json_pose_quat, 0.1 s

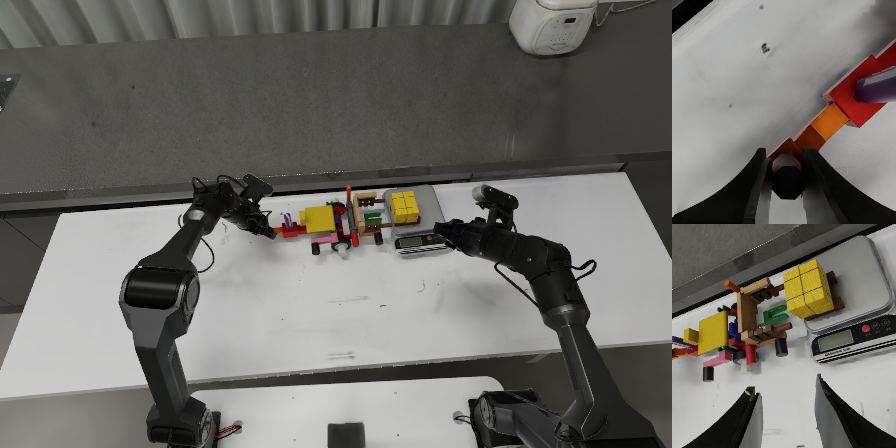R 304 -213 246, 63 36 -69, -1 -88 -48, 29. L 449 188 71, 29 -23 -93, -64 -77 -1, 16. Camera -98 10 933, 53 -1 -85, -5 -100 -2
{"right": {"position": [0.304, -0.213, 0.246], "rotation": [0.229, -0.915, 0.088, -0.321], "gripper": 0.029}, "left": {"position": [0.449, 0.188, 0.071], "rotation": [0.058, 0.923, -0.336, 0.176], "gripper": 0.016}}

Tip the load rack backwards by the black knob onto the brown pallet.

{"left": {"rotation": [0.058, 0.923, -0.337, 0.176], "gripper": 0.000}}
